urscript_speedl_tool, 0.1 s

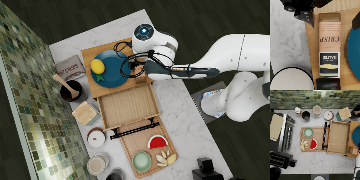R 39 910 332, -2 100 -3, -100 -2 -9, 82. Camera 1127, 1 97 23, 100 -1 0

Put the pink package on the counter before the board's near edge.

speedl(in_tool([0.000, 0.000, 0.000, -0.03, 0.02, 0.00]), a=5)
rq_move(21)
